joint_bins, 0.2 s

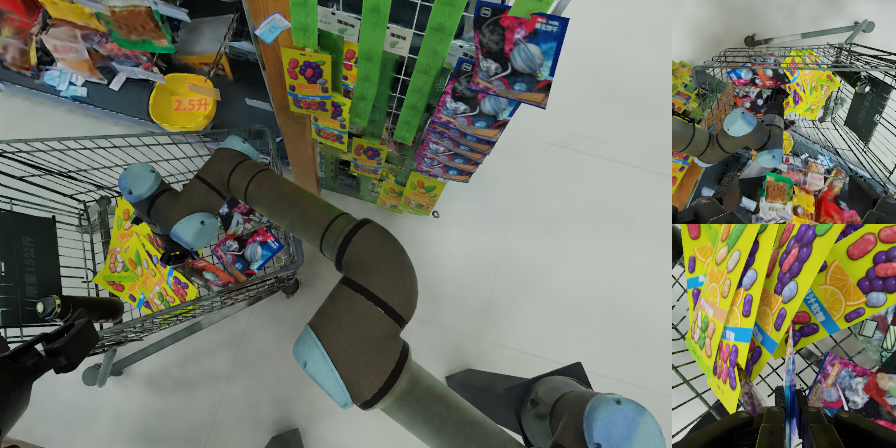R joints 125 -14 35 -100 -80 -188, 563 320 591, -26 3 -97, 66 -72 -20, 11. L joints 72 -127 111 -103 -83 -15, 371 362 1172, 49 -2 -87, 0 100 -2, 88. Camera 253 59 1717, 24 -8 -97, -31 -95 0

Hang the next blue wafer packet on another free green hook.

127 126 127 131 128 128 30 128 128 128 128 128 128 255
